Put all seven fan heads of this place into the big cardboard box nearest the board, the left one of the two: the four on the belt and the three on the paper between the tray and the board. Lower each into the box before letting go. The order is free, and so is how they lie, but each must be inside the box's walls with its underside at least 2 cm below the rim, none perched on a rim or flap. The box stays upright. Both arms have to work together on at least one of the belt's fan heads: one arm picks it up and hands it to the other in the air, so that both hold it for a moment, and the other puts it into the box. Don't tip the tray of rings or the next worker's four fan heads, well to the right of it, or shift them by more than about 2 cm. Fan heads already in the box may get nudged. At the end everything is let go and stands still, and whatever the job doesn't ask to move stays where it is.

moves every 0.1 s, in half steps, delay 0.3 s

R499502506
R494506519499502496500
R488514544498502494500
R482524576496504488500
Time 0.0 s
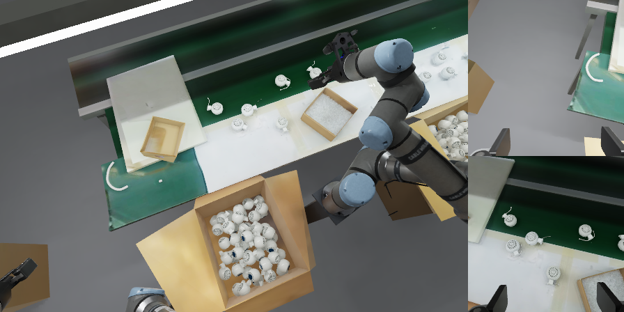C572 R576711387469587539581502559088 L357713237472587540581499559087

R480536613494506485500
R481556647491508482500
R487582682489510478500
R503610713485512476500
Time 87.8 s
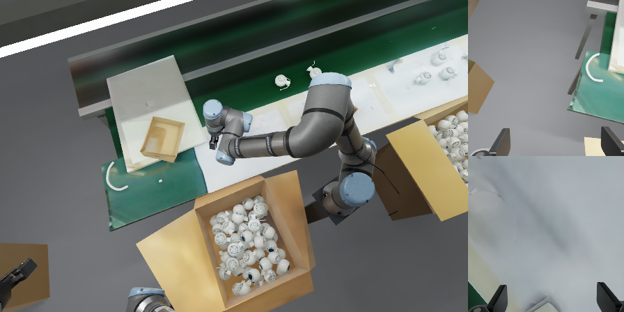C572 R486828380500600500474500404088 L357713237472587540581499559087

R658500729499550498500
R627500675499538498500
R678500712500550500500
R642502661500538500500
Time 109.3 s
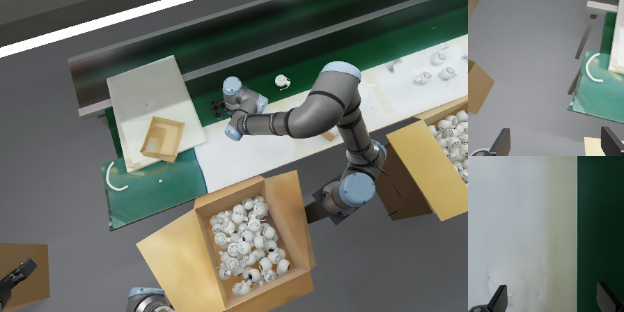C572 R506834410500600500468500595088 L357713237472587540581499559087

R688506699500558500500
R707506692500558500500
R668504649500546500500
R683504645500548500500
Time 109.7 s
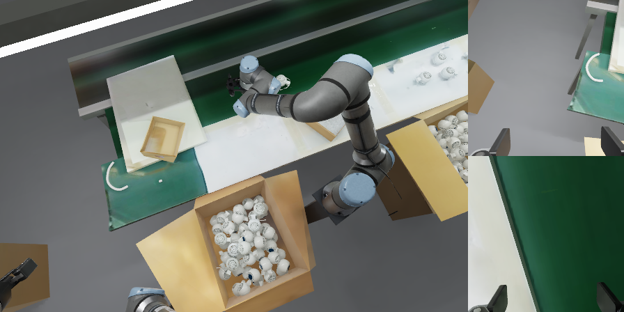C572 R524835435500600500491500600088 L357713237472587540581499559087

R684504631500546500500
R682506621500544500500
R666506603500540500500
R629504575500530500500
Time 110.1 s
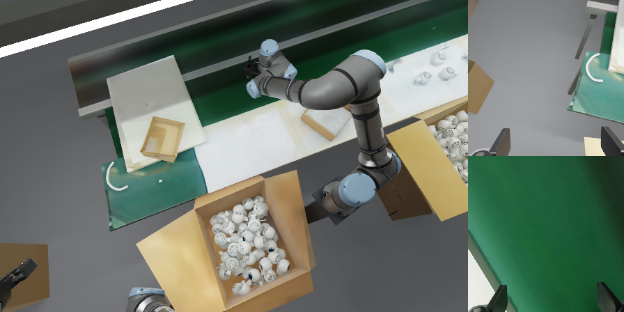C572 R546835455500600500512500599088 L357713237472587540581499559087

R586504548500520500500
R550502527499512498500
R525502514499506498500
R512502506
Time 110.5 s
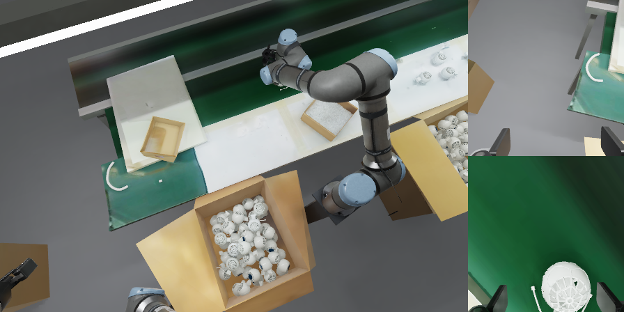C572 R566835468500600500528500596088 L357713237472587540581499559087

R505502504
R504502502
hold
hold
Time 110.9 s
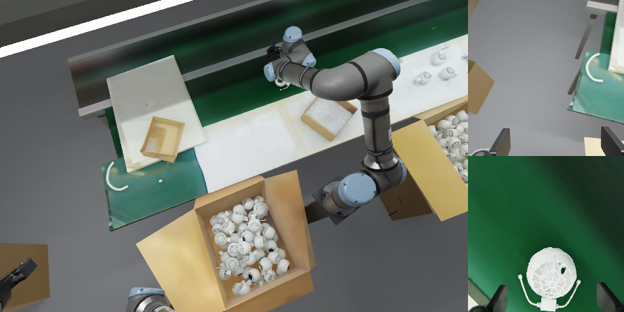C572 R570835470501600500532500595088 L357713237472587540581499559087

hold
hold
hold
R499512498
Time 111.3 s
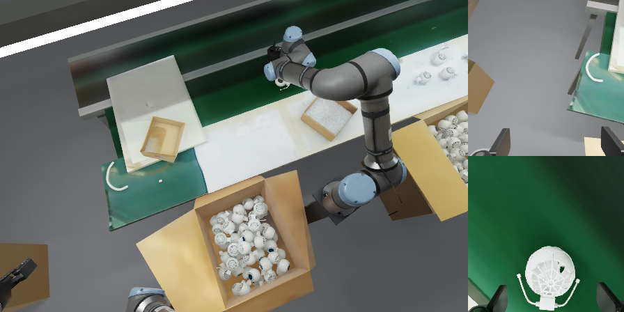C572 R571836471501600500532500595088 L357713237472587540581499559087

R500524500
R500534500
R500542500
R499546498
R499548498
R499548498
R499548498
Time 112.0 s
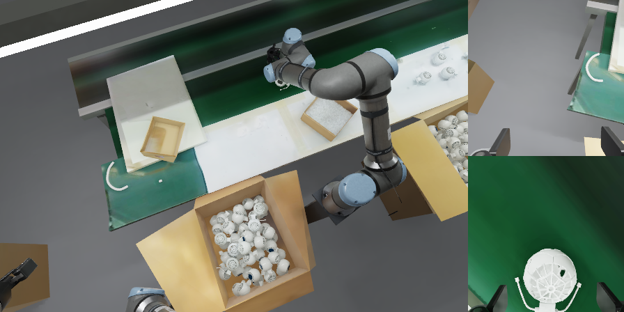C572 R571839471501600500532500595088 L357713237472587540581499559087

R499538498
R499530498501500502460
R499524498501500502460
R499516498500500500460
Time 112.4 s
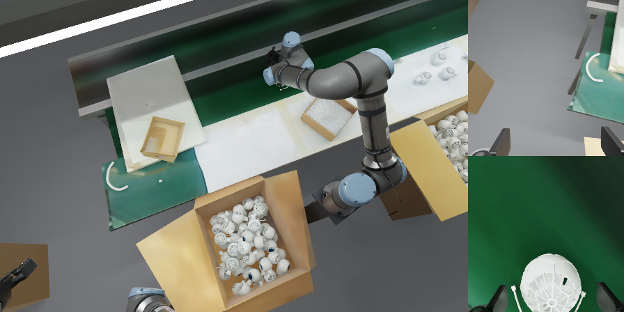C572 R571845471501600500532500595088 L357713237472587540581499559087

R499512498
R499506498498500501460
R500504500500500500460
R500492500500500500460
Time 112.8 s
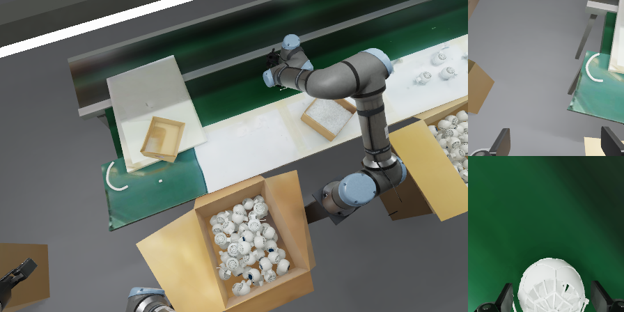C572 R571848471501600500532500595071 L357713237472587540581499559087

R500480497500500500460
R500468497500500500460
R499456498
R498448501
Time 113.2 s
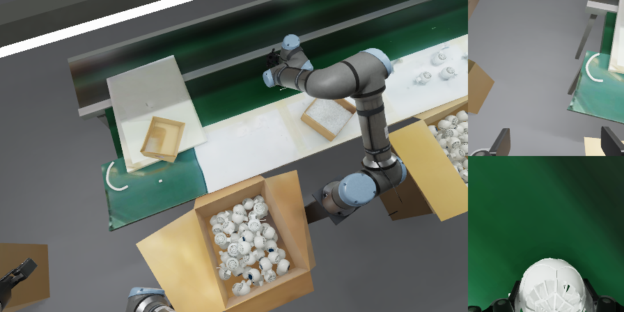C572 R571848471501600500532500595061 L357713237472587540581499559087

R498446501
R498450501
R498452501
R498462501
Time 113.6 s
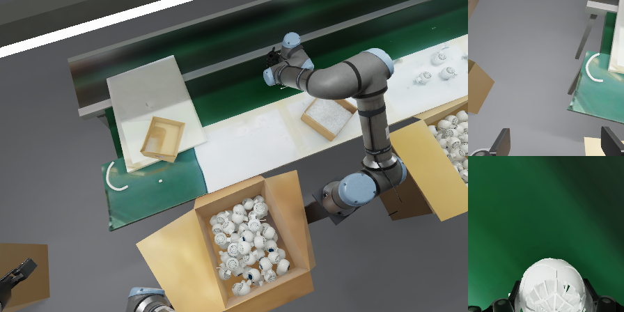C572 R571844470501600500532500595061 L357713237472587540581499559087

R498472501
R498480501
R498486501
R498492501
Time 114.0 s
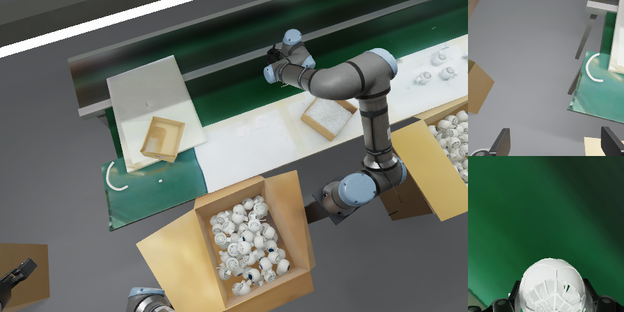C572 R571840470501600499532500595061 L357713237472587540581499559087

R498496501
hold
hold
hold
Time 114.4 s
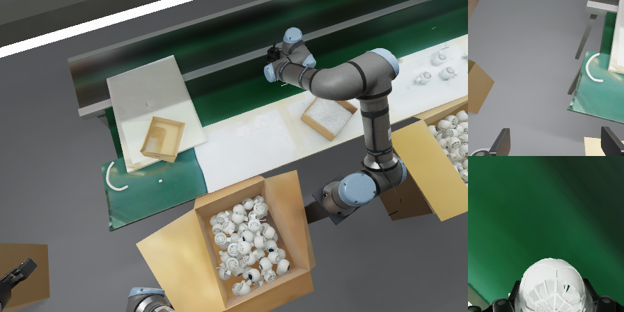C572 R571837470501600500532500595061 L357713237472587540581499559087

hold
hold
hold
hold
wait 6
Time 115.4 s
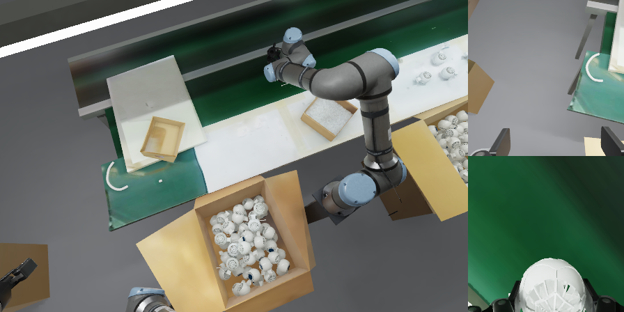C572 R571838470501600500532500595061 L357713237472587540581499559087

hold
R485500496500498503490
R438500481501494512490
R369498459502490526490
R290494421503482540490
R213482376501474557490
R258480392501478547490
R220464348496472558490
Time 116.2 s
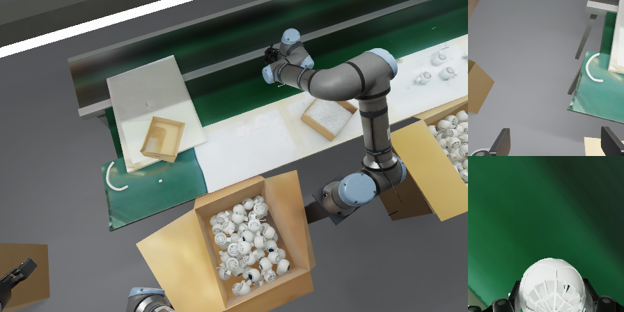C572 R564838469496600500530501595061 L357713237472587540581499559087

R294470380497478542490
R250452325494470555490
R313458358494476542490
R270436295489464556490
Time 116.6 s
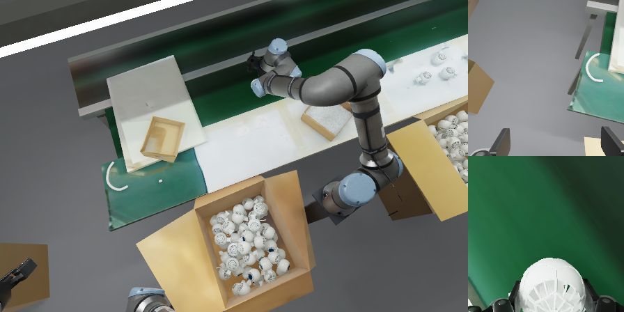C572 R532836455475597499520506598061 L357713237472587540581499559087

R327446335490472543490
R297422268485460556490
R350436315487470542490
R332412248483458553490
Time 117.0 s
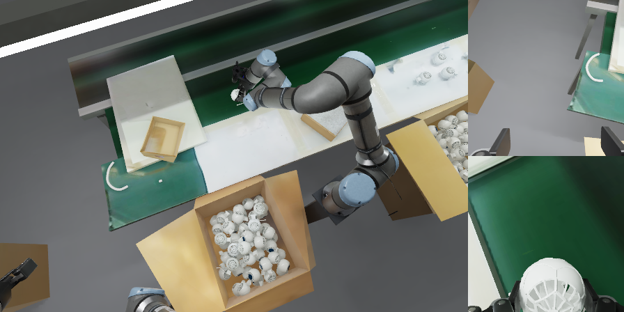C572 R506831436456590492507512599061 L357713237472587540581499559087

R379430303485468539490
R374408244481456547490
R413426302484466535490
R416408253480456543490
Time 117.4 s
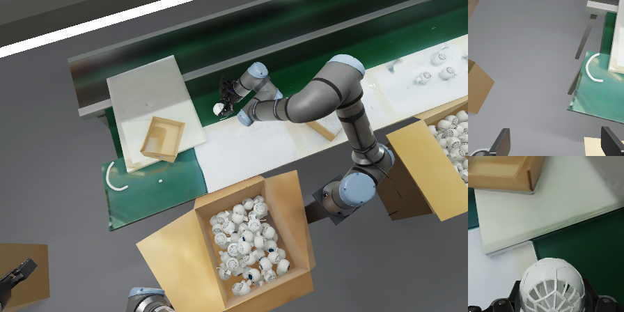C572 R484823411441578480489517598061 L357713237472587540581499559087

R445428311484466532490
R454414277479460536490
R468410266479456536490
R482410270478456534490
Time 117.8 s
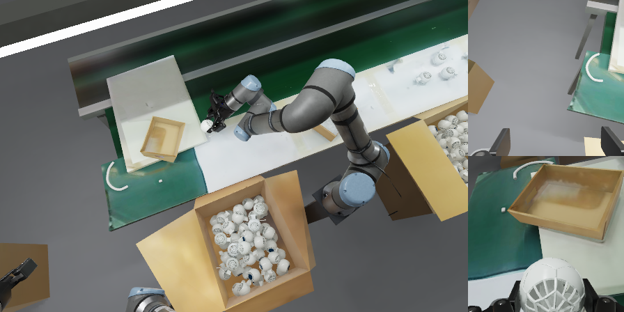C572 R471814384433565464470521593061 L357713237472587540581499559087

R492424310483464528490
R500446370487474520490
R504466422493484510490
R504480459496492505490
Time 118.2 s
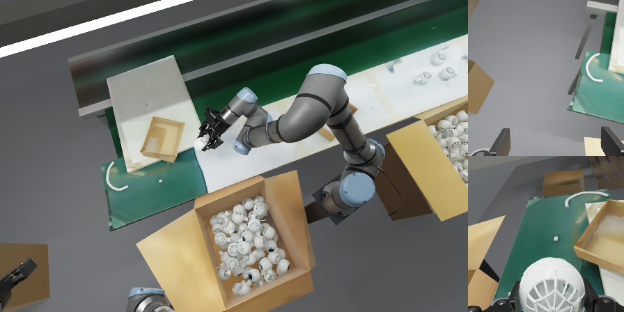C572 R466804357432552448452523585061 L357713237472587540581499559087

R503488480
R501494492
R502496496
R502496499
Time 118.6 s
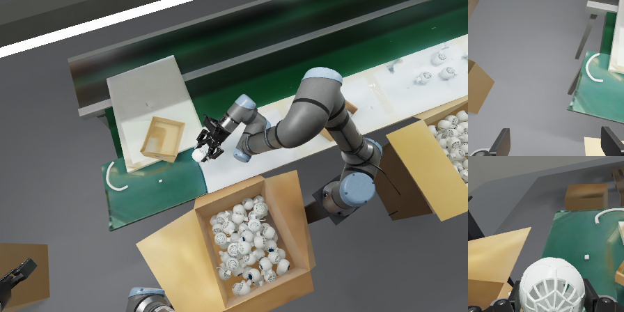C572 R466799345434545440444523579061 L357713237472587540581499559087

hold
hold
hold
hold
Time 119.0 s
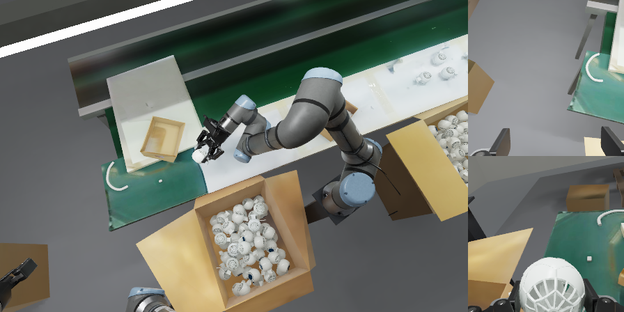C572 R466799344434545440443523579061 L357713237472587540581499559087

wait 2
L497502510502500499500
L491506534506502495500
L481516574513504488500
L477528625522506479500
L479546681529508468500
L494566735536510458500
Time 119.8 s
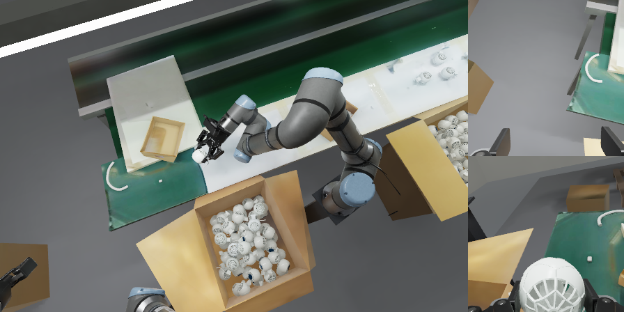C572 R466798344434545440443523579061 L356713238473587541581498559087

L501556697528508464500
L529578731529510455500
L569600764528512444500
L566586716522510453500
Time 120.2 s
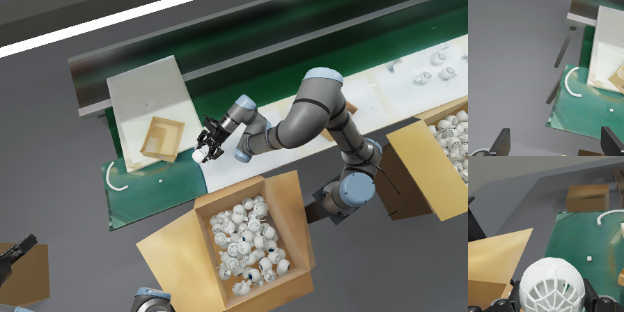C572 R467798344434545440443523579061 L354718257484585551582482555087

L611612750519514443500
L593588683513510458500
L644618714511514444500
L619592661507512457500
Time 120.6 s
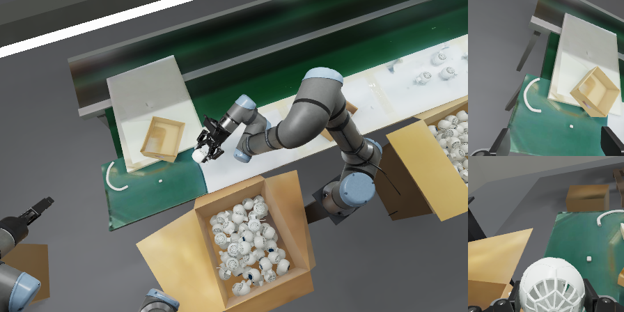C572 R466798344434545440443523579061 L359728285503579561578460548087

L678626689503516445500
L645598641502512456500
L708632659496516445500
L665602616496512458500
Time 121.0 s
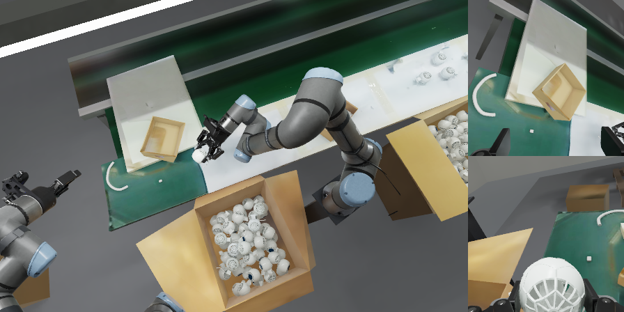C572 R466799344434545440443523579061 L373741309522574564570443542087

L725634626490516447500
L678604589491512459500
L730630589487516450500
L680600562488514461500
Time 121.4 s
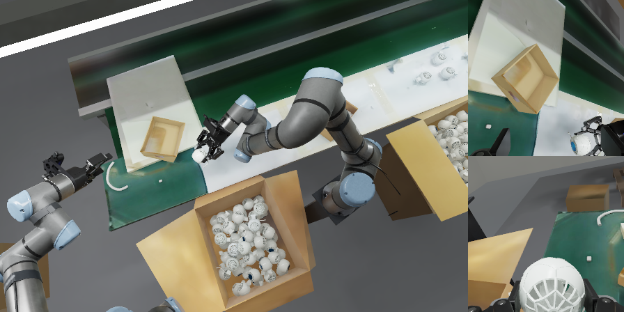C572 R466799344434545440443523579061 L394754328540567562559429538087

L724622554483516455500
L747634539479520453500
L702608525482516463500
L707610512479516463500
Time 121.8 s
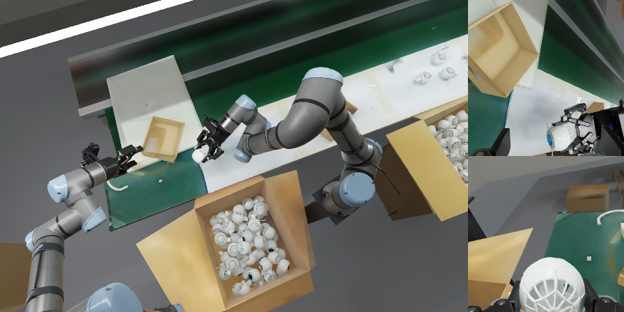C572 R466799344434545440443523579061 L418768339556561556547421539087

L684596499481514469500
L651580494484512475500
L605556493488508481500
L564534495492506489500
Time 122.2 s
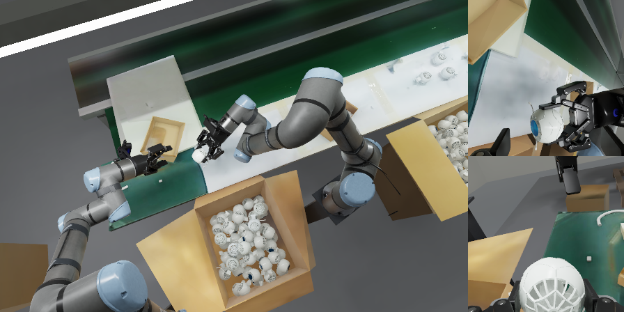C572 R466799344434545440443523579061 L444782342570554547536417542087

L533518497496502495500
L517508500
L508504501
L506502501
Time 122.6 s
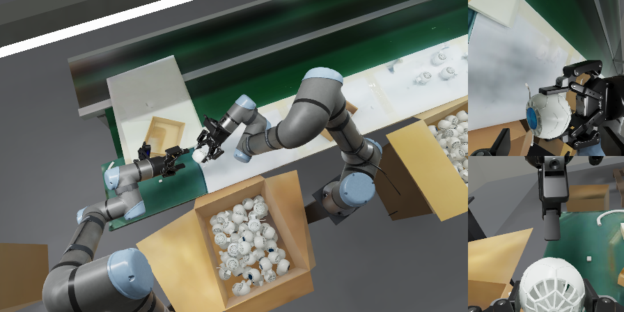C572 R466799344434545440443523579061 L458790342576550541531416545087

L503504500
hold
hold
hold
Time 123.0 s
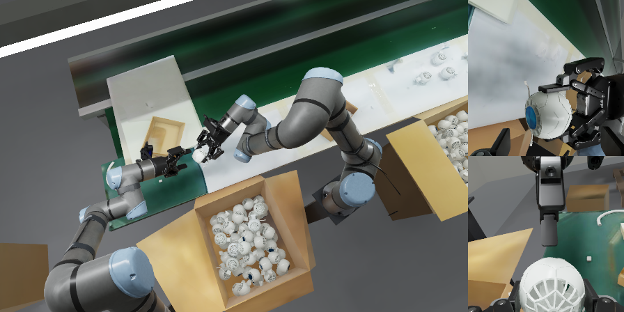C572 R466799344434545440443523579061 L460791342576550541530416546087

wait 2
L522516513
L568548537
L591562547
L581554541
L559538528
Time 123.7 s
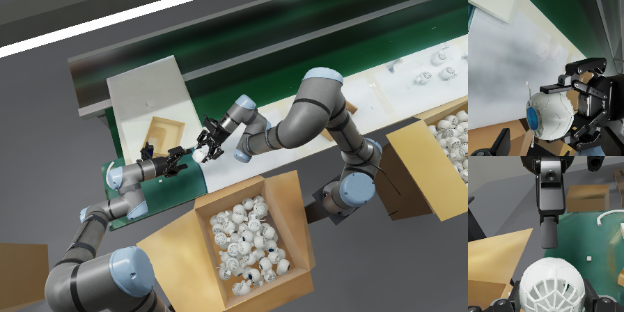C572 R466799344434545440443523579061 L461792342576550541530416546087

L535522516
L517510510
L509504506
L502500503
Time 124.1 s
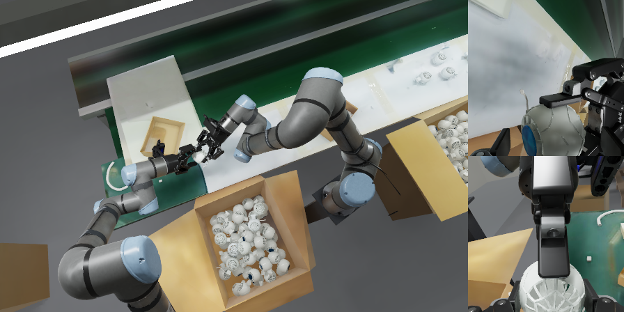C572 R466799344434545440443523579061 L470798347576550541531416546087

hold
hold
hold
hold
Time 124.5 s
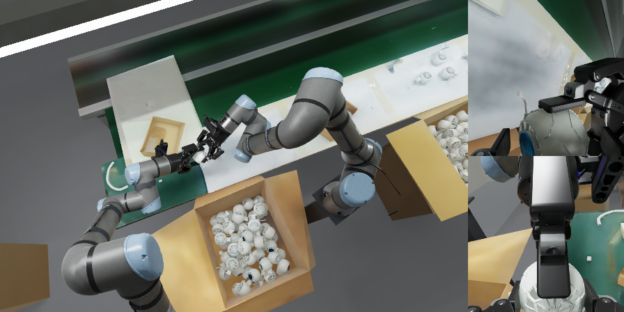C572 R466799344434545440443523579061 L472799348576550541530416546087

hold
hold
hold
hold
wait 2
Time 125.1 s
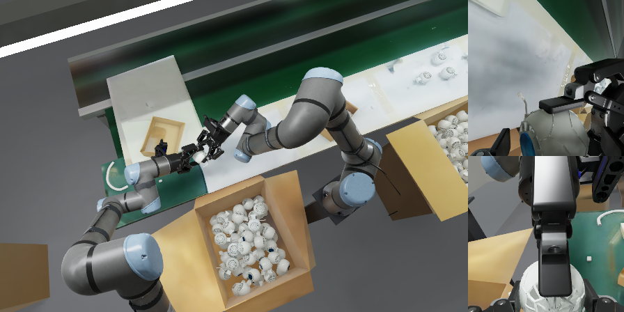C572 R466799344434545440443523579061 L472799348576550541531416546087

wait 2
L503502500500500500460
L503502500500500500460
L503502500500502500460
L503504500
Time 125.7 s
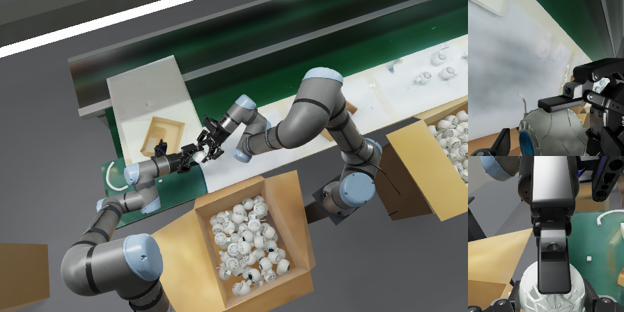C572 R466799344434545440443523579061 L471799348576550541530416546087

L501504502499502498460
L501500502502502499460
L503500500502500499460
L502500499500500500460
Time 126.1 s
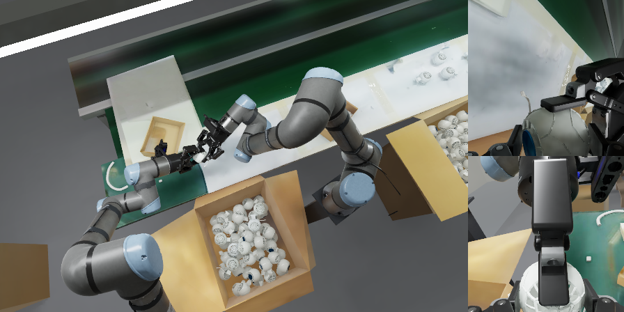C572 R467798345434545440443523579061 L471799348576551541531417546067

hold
hold
hold
hold
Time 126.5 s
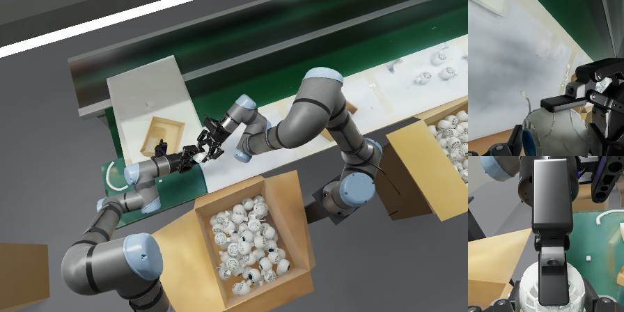C572 R467799345434545440443523579061 L472799348576550541531416546067

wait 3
R499500498498500501527
R499500498498500501527
R499498498498500501527
R499498498500500500527
R499498498500500500527
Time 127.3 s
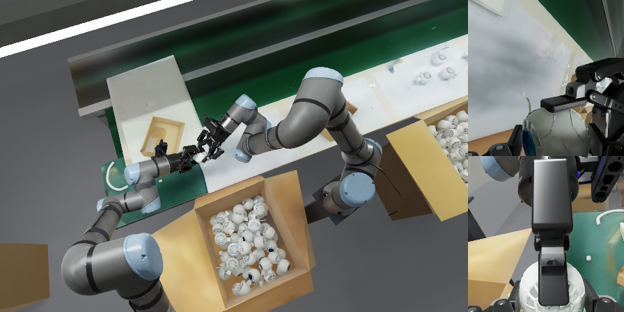C572 R467799345434545440443523579061 L472800348576550541531417546066

R500500500500500500511
hold
hold
hold
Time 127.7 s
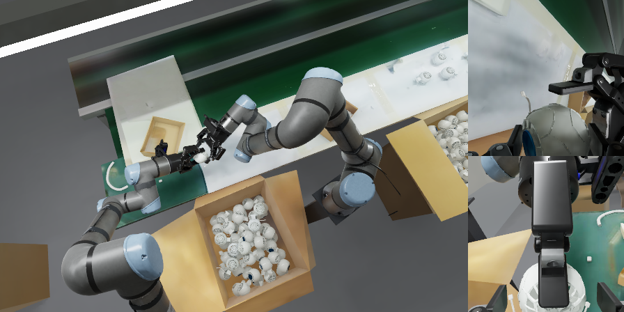C572 R467799344434545440443523579088 L472800348576550541531417546066

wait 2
R514490515
R548468547
R581444577
R593438583
R575450566
R551466541
R530482523
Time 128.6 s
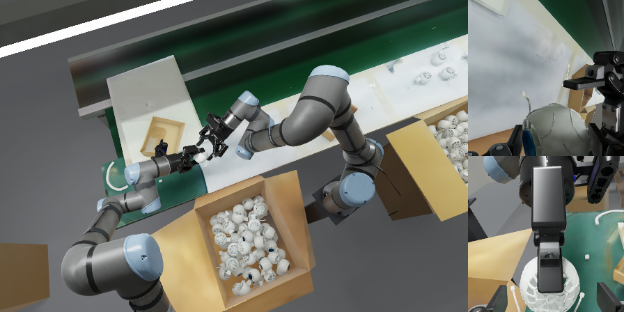C572 R471795349434545440443523579088 L472799347576550541531417546066

R516490511
R506496505
R504498502
hold
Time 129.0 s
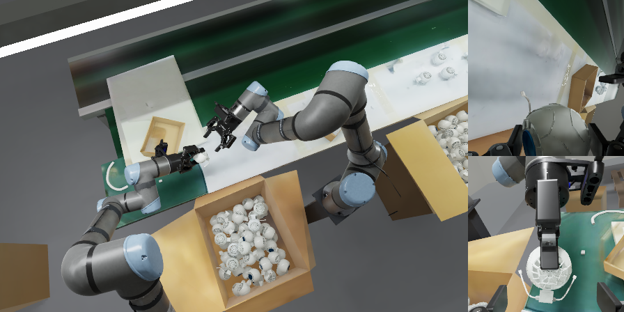C572 R478791355434545440443523579088 L472799347576550541531417546066

hold
hold
hold
hold
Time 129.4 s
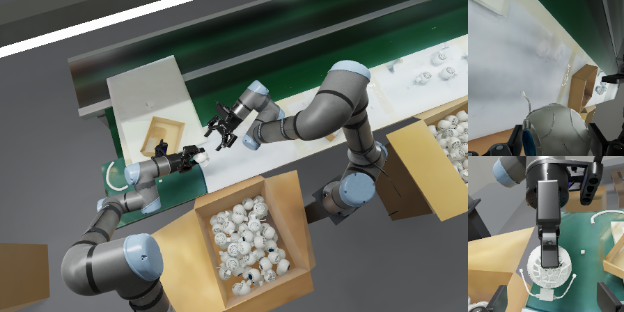C572 R479790356434545440443523579088 L472799347576550541531417546066

L512504496498502501490
L550518480489504506490
L605538453478508514490
L666560415465512527490
L720578369455516539490
L683566384461514535490
L703574344459516546490
L710578301458520557490
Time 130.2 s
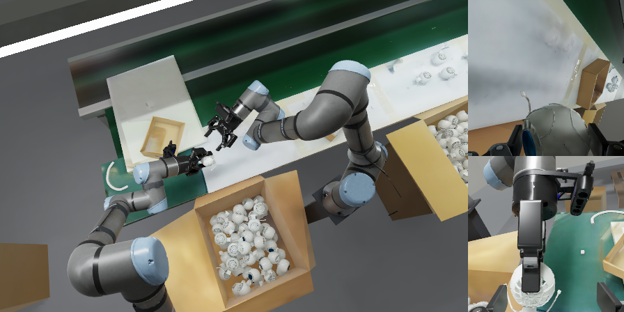C572 R479790356434545440443523579088 L482804343574557534536422551066

L668562331468516547490
L671564288467520560490
L619544340478514544490
L622544300479518556490
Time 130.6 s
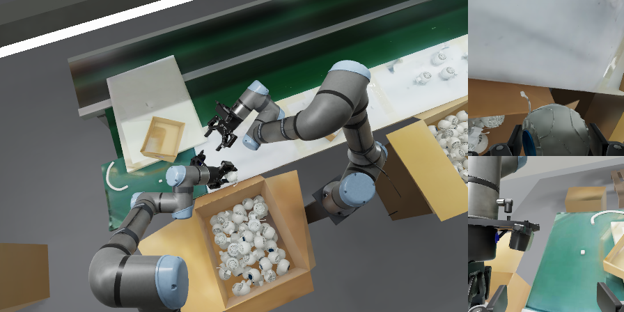C572 R479790355434545440443523579088 L508813325564575517553441561066

L615540268483522568490
L588530308489518556490
L578524288494520562490
L560514291500522563490
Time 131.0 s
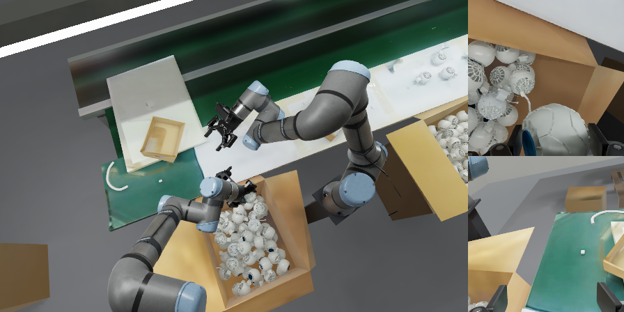C572 R479790355434545440443523579088 L525820302547588504568461562066

L549506293504522562490
L535498313508522557490
L521494356508518544490
L512492406506512528490
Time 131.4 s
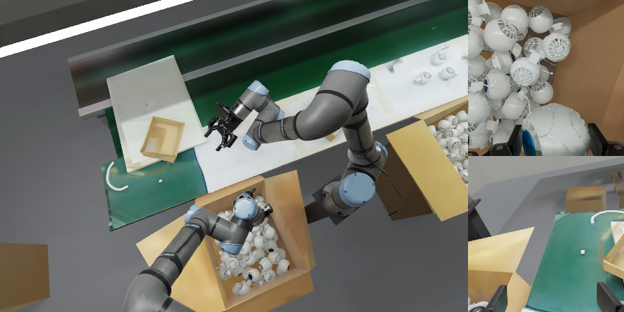C572 R479790355434545440443523579088 L536823277522597497581483557066

L506494445505506516490
L501496472503504508490
L501498484
L500498493
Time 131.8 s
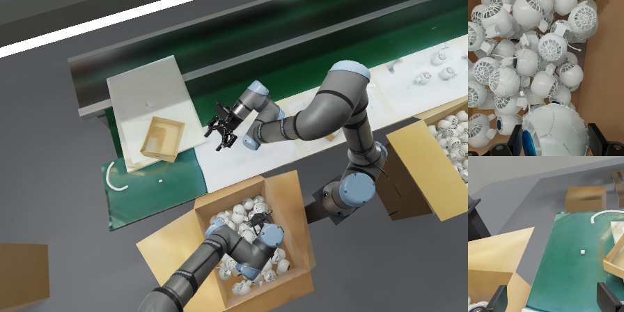C572 R479790355434545440443523579088 L539823258503600499587498550066

L500498497
hold
hold
hold
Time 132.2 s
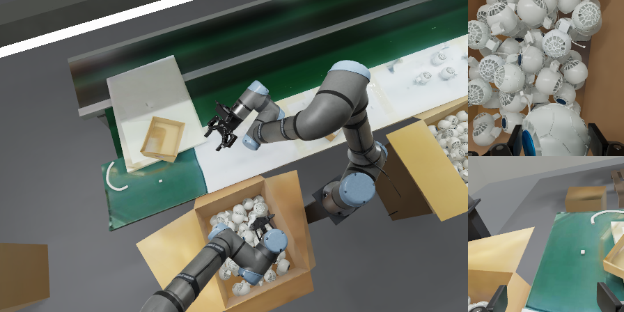C572 R479790355434545440443523579088 L539823256500600500587500549066

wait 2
L507520500
L524574495
L544646485
L557720469
L548692471
L546720458
L536718448
